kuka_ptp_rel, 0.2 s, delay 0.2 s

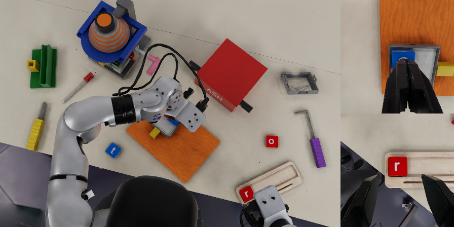R joints 56 -58 -41 -46 40 36 34, 120 -227 53, 45 34 -82, 61 -80 0, 52. L joints -86 30 -74 12 -6 35 -68, 281 2 50, -11 -18 -98, -89 46 1, 0. Camera 85 -28 911, 23 5 -97, 21 -98 0

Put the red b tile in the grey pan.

R: GRIP(53.0)
L: PTP_REL {A1 0.11, A2 0.66, A3 0.02, A4 0.45, A5 -0.01, A6 -1.09, A7 -0.12}
